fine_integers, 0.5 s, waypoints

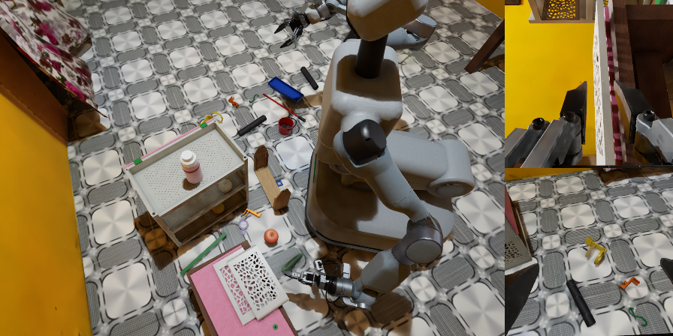R 302 -449 534, 77 31 -57, 39 -92 2, 101. L 115 489 201, 100 -6 -4, -4 -2 -100, 24. Camera 208 707 1366, 9 -49 -87, -98 -18 0
30153,-44910,53442,-25897,-5357,-13706,10140,11500,48882,20111,-12220,12714,-12525,2368

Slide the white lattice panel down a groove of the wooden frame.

30153,-44910,53442,-25897,-5357,-13706,10140,11532,48958,19105,-11777,12621,-12640,2500
